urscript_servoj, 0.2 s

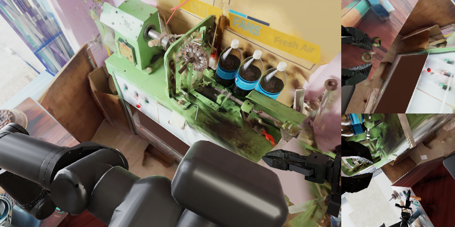R joints -19 -51 2 -127 117 -79 -44, 346 -119 362, 2 84 -54, -80 34 49, 26. L joints 40 77 -62 -99 84 -56 25, 71 495 15, 56 21 -80, 36 -93 0, 35. Camera -17 32 1067, 43 24 -87, 49 -87 0
servoj([-0.3263, -0.8883, 0.0285, -2.2084, 2.0342, -1.3753, -0.7725]) # right
rq_move(186) # right
servoj([0.7061, 1.3428, -1.0746, -1.7236, 1.4607, -0.9779, 0.4340]) # left
rq_move(161) # left

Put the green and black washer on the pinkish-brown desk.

rq_move(185) # right
servoj([0.7084, 1.3462, -1.0748, -1.7279, 1.4612, -0.9809, 0.4351]) # left
rq_move(146) # left
